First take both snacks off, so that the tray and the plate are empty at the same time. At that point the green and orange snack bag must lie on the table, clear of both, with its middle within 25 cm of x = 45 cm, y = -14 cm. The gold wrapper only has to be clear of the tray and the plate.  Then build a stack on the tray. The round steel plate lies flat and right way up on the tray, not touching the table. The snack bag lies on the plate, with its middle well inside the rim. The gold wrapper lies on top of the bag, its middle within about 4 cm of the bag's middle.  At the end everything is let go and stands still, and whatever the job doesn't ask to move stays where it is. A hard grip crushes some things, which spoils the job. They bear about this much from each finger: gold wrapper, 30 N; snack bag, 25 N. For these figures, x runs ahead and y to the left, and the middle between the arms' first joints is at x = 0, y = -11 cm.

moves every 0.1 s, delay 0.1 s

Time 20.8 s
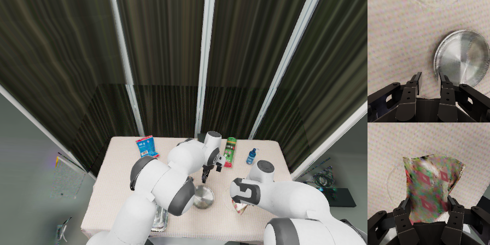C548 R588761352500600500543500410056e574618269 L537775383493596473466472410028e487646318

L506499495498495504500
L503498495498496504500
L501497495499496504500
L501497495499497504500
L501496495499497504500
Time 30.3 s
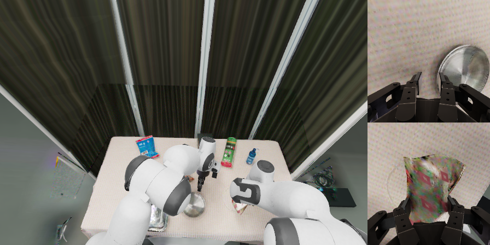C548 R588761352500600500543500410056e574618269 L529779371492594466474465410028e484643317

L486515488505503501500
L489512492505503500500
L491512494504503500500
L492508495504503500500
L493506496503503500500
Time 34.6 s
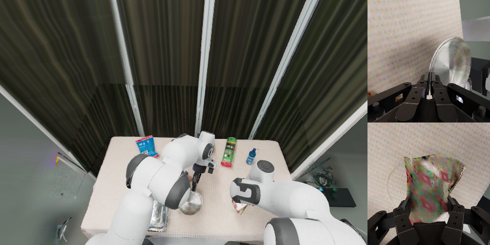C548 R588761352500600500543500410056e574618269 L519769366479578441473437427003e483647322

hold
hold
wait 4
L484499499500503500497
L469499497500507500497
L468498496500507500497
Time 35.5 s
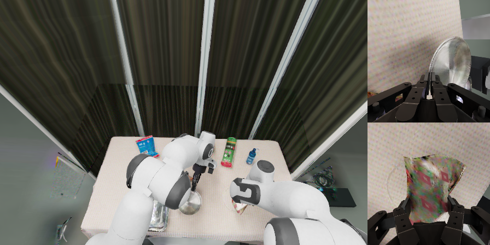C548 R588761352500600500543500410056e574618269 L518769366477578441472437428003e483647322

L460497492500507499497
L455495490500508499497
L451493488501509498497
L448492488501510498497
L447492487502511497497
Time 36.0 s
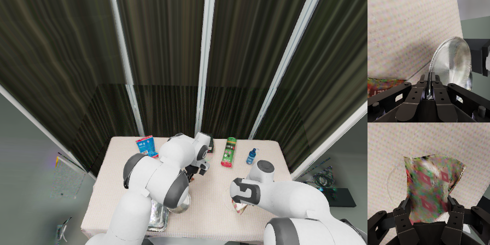C548 R588761352500600500543500410056e574618269 L504770367468576443465435433003e481645321

L448492487502511497497
L448494486502511496497
L448494485502511496497
L450495485503511496497
L460506486503508497497
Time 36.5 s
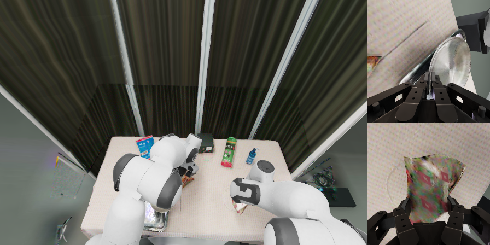C548 R588761352500600500543500410056e574618269 L485768366460575448455434440003e476640319

L471514487503506497497
L481520488502504497497
L487521490502503497497
L491520492502502497497
L494519495502501497497
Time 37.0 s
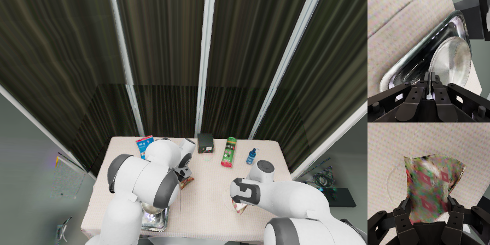C548 R588761352500600500543500410056e574618269 L476773364457576451450435443003e473638318

L495517496
L496516497
L497515497
L497514497
L497514497
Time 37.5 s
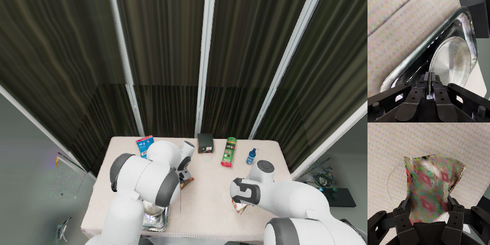C548 R588761352500600500543500410056e574618269 L475778364457576452449435443003e474639319

L497511497
L498508498
L498506498
L498504498
L498504498
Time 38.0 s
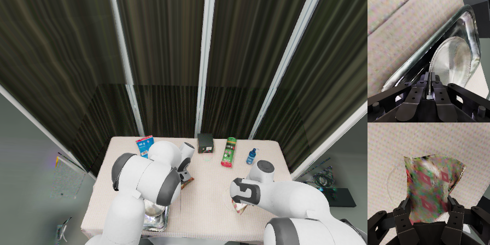C548 R588761352500600500543500410056e574618269 L475780363457576452449435443003e475641320

L498504498
L498504498
L498504498
L498503497
L499502497
L500500497
L502498498
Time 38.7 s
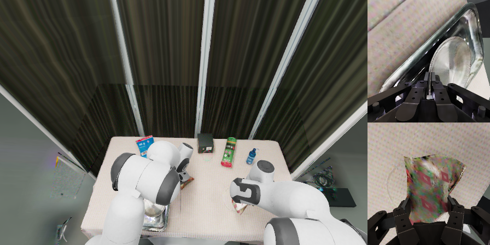C548 R588761352500600500543500410056e574618269 L474781364458577452449436442003e474641320

L502498498
L502498498
L502498499
L502498499
L502498499
L502498499
L502498499
L502498499
L502498499
L502498499
L501498499
L500498499
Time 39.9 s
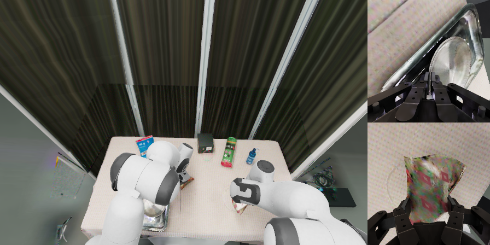C548 R588761352500600500543500410056e574618269 L475781363458578453448437442003e474640320

hold
hold
hold
hold
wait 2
L500500500500499501514
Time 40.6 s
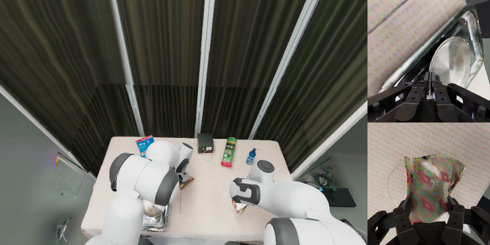C548 R588761352500600500543500410056e574618269 L475781363459578453448437442003e474640320

L500500500500499501512
L500500500500499501510
hold
hold
hold
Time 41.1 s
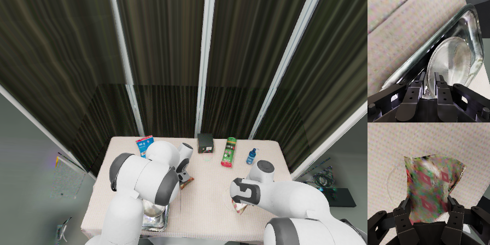C548 R588761352500600500543500410056e574618269 L475781363459578453448437442015e474640320

hold
hold
hold
hold
hold
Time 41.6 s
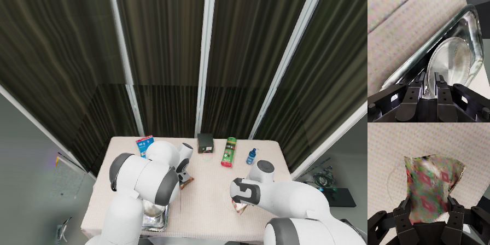C548 R588761352500600500543500410056e574618269 L475781363459578453449437441015e473640320

L504492505
L508484509
L513475516503500498500
L517469521506500495500
L522467526511499491540
L525466528515498488540
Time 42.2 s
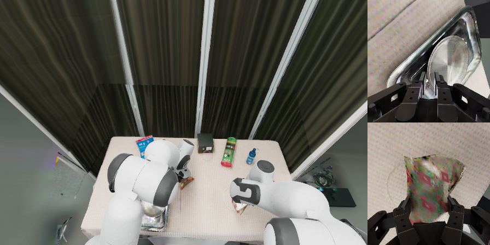C548 R588761352500600500543500410056e574618269 L477775367460580455448440439016e472638318

L528476532518497485540
L529487533519497484540
L528499533519497484532
L528507532519497484524
L520508521513498488515
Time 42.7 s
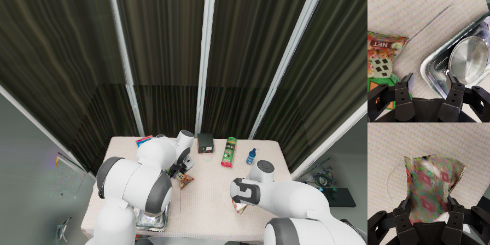C548 R588761352500600500543500410056e574618269 L487767380475593473442463427057e469632312

L519508519512498488506
L518506519512498489500
L518505521512498489500
L513504515509499492500
L512503512508500492500
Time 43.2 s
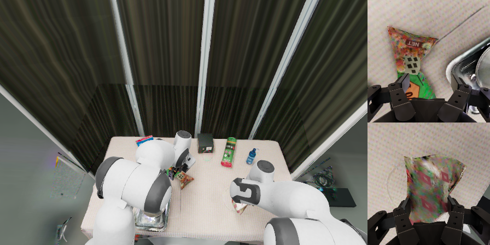C548 R588761352500600500543500410056e574618269 L494770389488598487442482421067e468632312

L511504511507500493500
L511504511507500493500
L509504510506501494500
L509504509506501494500
L508505509505501494500
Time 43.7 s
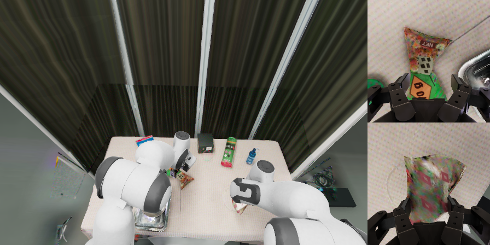C548 R588761352500600500543500410056e574618269 L497770393494600494443492418067e468632312

L508505509505501494500
L507505508504502495500
L505505506503502496500
L504506504502503497500
L503506503502503497500
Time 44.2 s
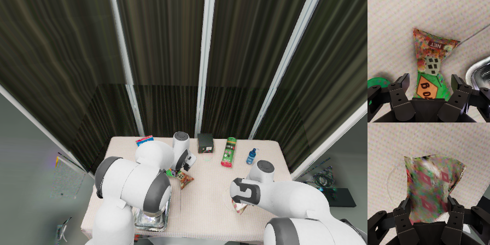C548 R588761352500600500543500410056e574618269 L499770395498600498444497417067e468632312

L502506503502503498500
L502506502501503498500
L502506502501503498500
L502506502501503498500
L502506502501503498500
L502506502501503498500
L502506502501503498500
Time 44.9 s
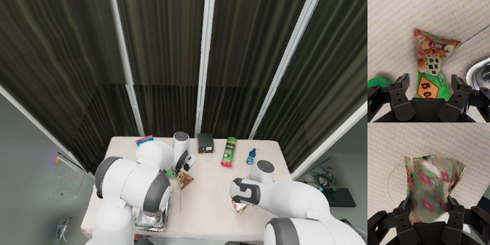C548 R588761352500600500543500410056e574618269 L500770395498600499443498418067e468632312

L502505502
L501504502
L501502501
hold
hold
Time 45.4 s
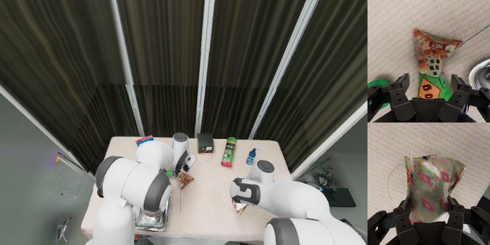C548 R588761352500600500543500410056e574618269 L500771395499600499442499419067e468633313

hold
L501509501
L501518501
L500519500
L500522500
L500521501
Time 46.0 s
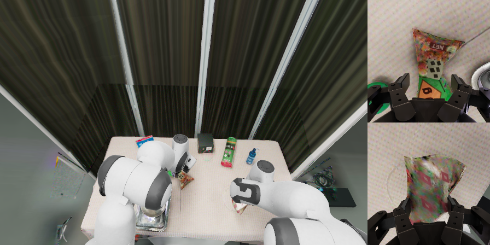C548 R588761352500600500543500410056e574618269 L500775395500600500442500419067e468634315

L501519502
L501513502
L501511503
L501509503
L502509504
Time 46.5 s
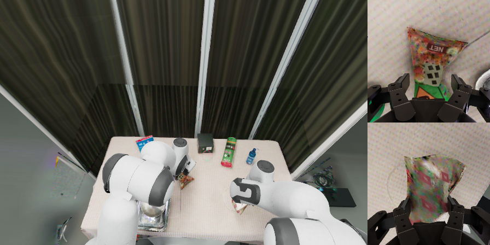C548 R588761352500600500543500410056e574618269 L500781395500600499442499419067e470637318

L502510504
L502511504
L502510504
L502507505
L502504505
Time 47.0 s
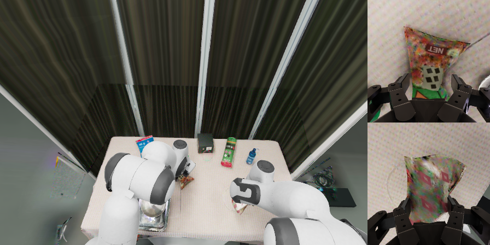C548 R588761352500600500543500410056e574618269 L500784394500600500442499419067e470638320

L502501506
L502500506
L502500506
L502500506
L503500506
L502500505
L502501503
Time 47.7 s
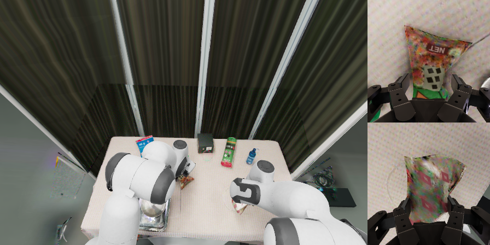C548 R588761352500600500543500410056e574618269 L500784395500600500442500419067e471639320

L501501502
hold
hold
hold
hold
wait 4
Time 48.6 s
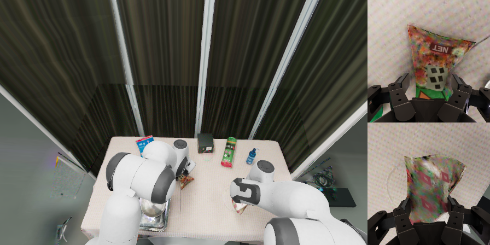C548 R588761352500600500543500410056e574618269 L500785396500600500441500419067e471639321

hold
L500500499499500500471
L500500499500500500471
L500500499500500500475
L500500499500500500484
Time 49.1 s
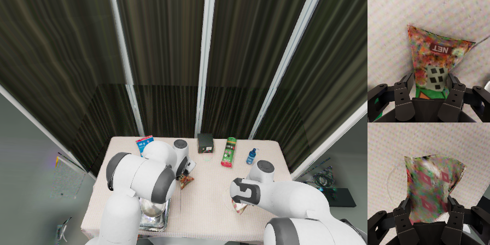C548 R588761352500600500543500410056e574618269 L500785396500600500441500419050e471639321

L500500499500500500494
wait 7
L499485499
L499471499
L492454489
L484440480
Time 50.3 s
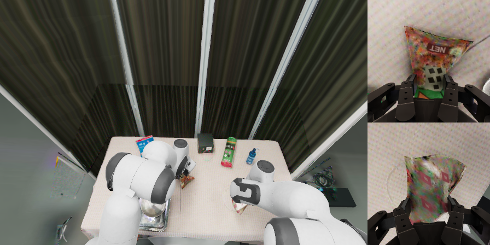C548 R588761352500600500543500410056e574618269 L500783396500600499441499419039e470638320

L484449479
L485464480
L488480483
L491491487
L493496490
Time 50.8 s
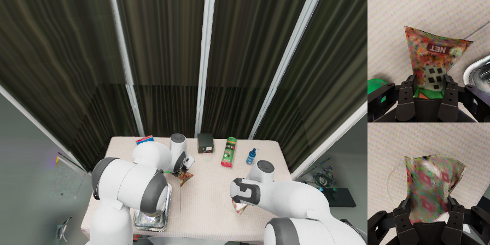C548 R588761352500600500543500410056e574618269 L498770393501600499442500419039e466631311

L494496492
L494495494
L495495495
L495494495
L495494495
L495494495
L495494495
L495494495
L495494496
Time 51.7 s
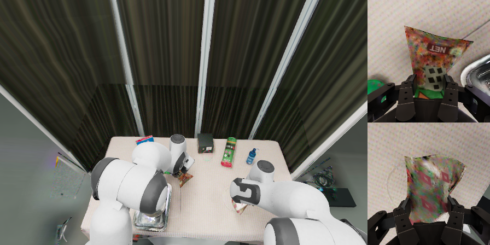C548 R588761352500600500543500410056e574618269 L497770392501600499442499419039e465631311

L495495497
L496496498
L497498499
L498499500
hold
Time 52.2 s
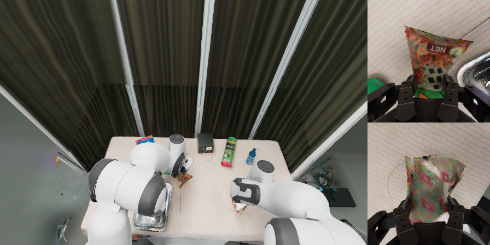C548 R588761352500600500543500410056e574618269 L497769390501600499442500419039e465630309

hold
hold
hold
hold
hold
hold
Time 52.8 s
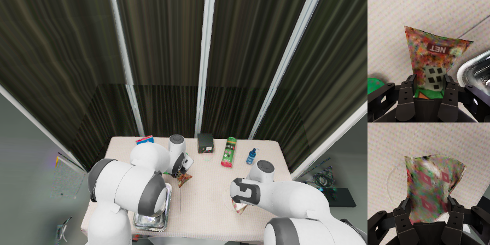C548 R588761352500600500543500410056e574618269 L496769391500600499441499419039e465629309

hold
hold
hold
L492501488
L483500476
L480500473
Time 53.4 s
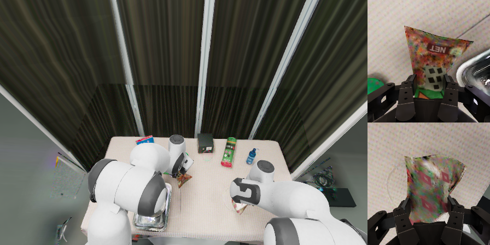C548 R588761352500600500543500410056e574618269 L495769390500600499441499419039e464629308

L476498466
L474496463
L471495460
L476495469
L475495469
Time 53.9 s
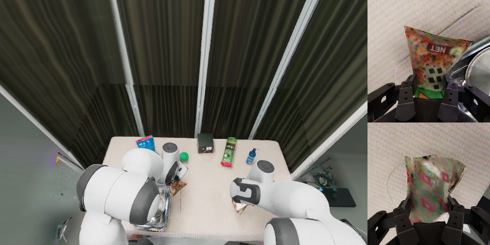C548 R588761352500600500543500410056e574618269 L487770378499600499442499418039e461625302

L473495469
L470496465
L475496472
L474495470
L474495469
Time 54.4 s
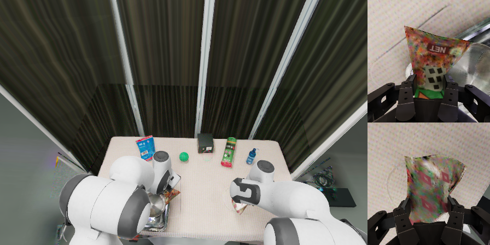C548 R588761352500600500543500410056e574618269 L478770366499600499442498418039e456621293

L471495466
L476495473
L478503477
L481509482
L482515485
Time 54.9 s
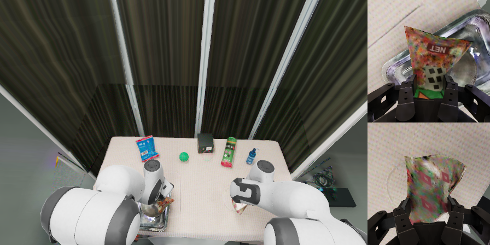C548 R588761352500600500543500410056e574618269 L470770355500600499442499418039e451619286

L484515488
L488516495
L492516501
L494517505
L495517507
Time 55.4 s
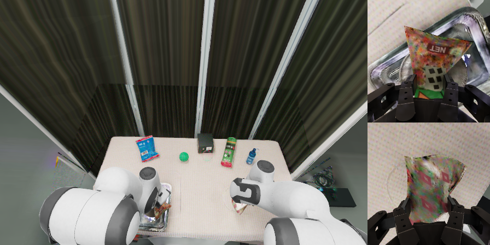C548 R588761352500600500543500410056e574618269 L467774349500600500442500419039e451619287

L495517507
L496517507
L497516508
L498515508
L499512509
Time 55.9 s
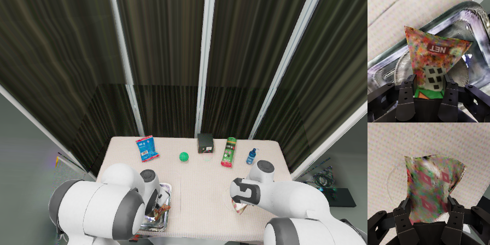C548 R588761352500600500543500410056e574618269 L466778349500600500441500419039e453621291

L500509509
L500507510
L500505510
L500505511
L500505511
L500505511
L500505510
L500505510
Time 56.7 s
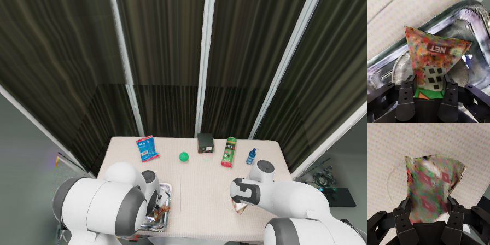C548 R588761352500600500543500410056e574618269 L465779349500600500441500419039e454621293

L499505509
L499504508
L499504507
L499504507
L499504506
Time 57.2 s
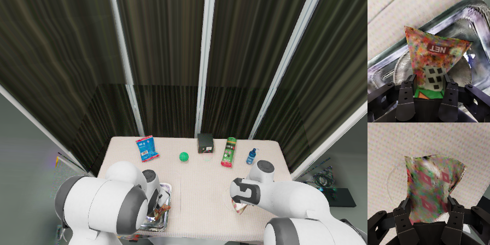C548 R588761352500600500543500410056e574618269 L466780350500600500441500419039e454622294

L499503506
L499503506
L499503506
L499503506
L499503506
L498503506
L499503504
L499502503
hold
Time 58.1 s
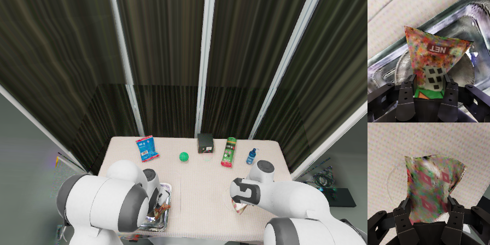C548 R588761352500600500543500410056e574618269 L465780351500600500441500419039e455622296

hold
hold
hold
R486500500500498500500 L500500500500500500528
R471500500499496500500 L500500500500500500528
R457500499500494500500 L500489500500500500525
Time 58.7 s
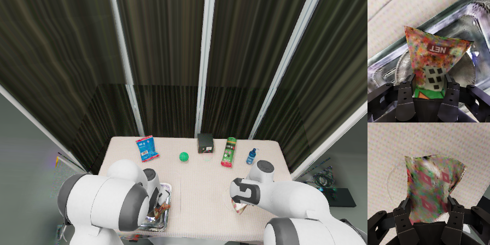C548 R587761352500600500544500410056e574618269 L465781351500600500441500419047e454622296

R448499499500494500500 L500477499500500500516
R446499498500494500500 L500466499500500500508
R460498498500497500500 L499466498
R461497498500497500500 L494458496
R460497498500497500500 L490454493
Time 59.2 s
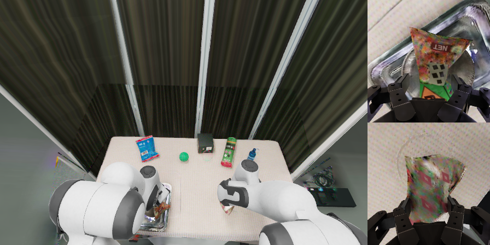C548 R571762352500600500553500415056e571618269 L466775353500600500440500420068e452620290

R454497498500497500500 L486449491
R462497498 L487457490
R460497500500497499500 L477464488
R458497501500497499500 L466471485
R453497502500496500500 L456476483
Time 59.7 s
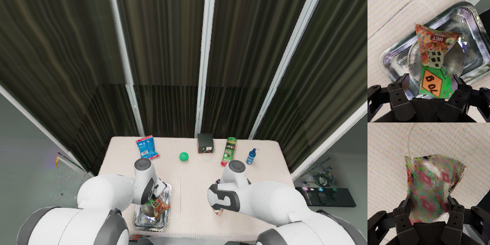C548 R557761351500600500558500419056e568618269 L462762354501600500441501419068e446618274

R461498502 L463482483
R459499502499497500500 L463481483
R456500503498497500500 L463481482
R450501503498496500500 L459479482
R458502502498498499500 L467483483
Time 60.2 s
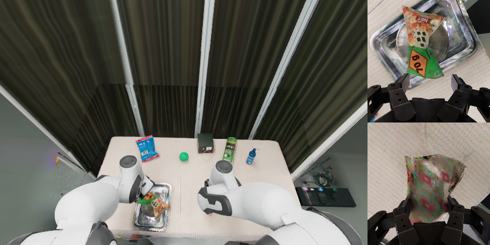C548 R543760352499600502564502423056e566618269 L447756353500600500442500418068e442618264

R457503501497497499500 L465482484
R456503501497497499500 L464481484
R452503502497496499500 L459480484
R461503502497497498500 L467483486
R459503502497497498500 L465481487
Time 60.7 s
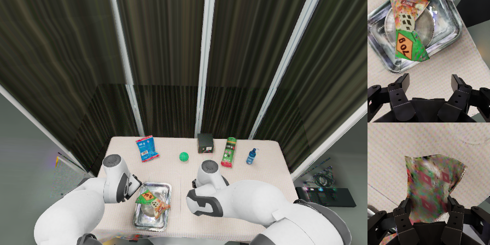C548 R527760352498600503569503427056e564619272 L433751351501600500442501418068e441619256

R458503502497496497500 L464481488
R453502501497495497500 L459479487
R461502501497497497500 L466482489
R459503501497497498500 L465482488
R458503502497496498500 L463482488
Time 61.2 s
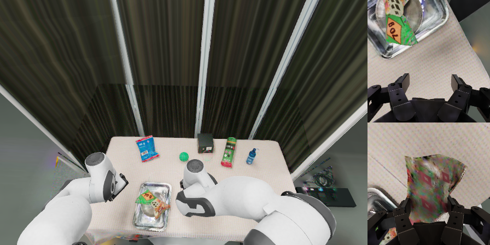C548 R513759352498600502573503432056e561621277 L420745350501600501442501418068e441620251

R453503502498495497500 L458480487
R461503502498497497500 L466483488
R458504502498497497500 L465483488
R457504502497496497500 L465483488
R452504502497496497500 L460481487
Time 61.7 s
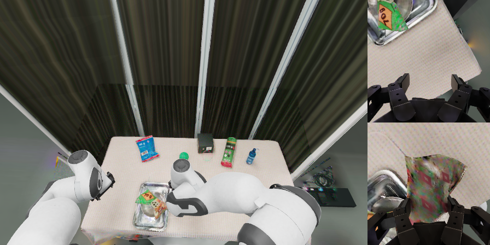C548 R498759352497600502578503438056e558622282 L406739349501600501442502418068e440621249

R461504502498497497500 L468485488
R459505503498497497500 L479490489
R458505503498496497500 L491496491
R453505503498496496500 L498499492497501501500
R462505503498497496500 L500501492497501501500e493503492
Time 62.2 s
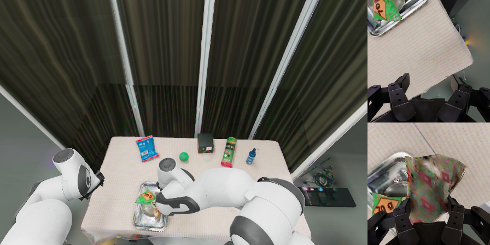C548 R484759352497600501582503444056e554625288 L397735348501600502442502418068e440621248

R461508503498497497500 L500501492497501501500e493503492
R464510504499498497500 L501500492
R466511505499498497500 L502500493
R469511504499498496500 L502499494
R478510504499499496500 L502499494
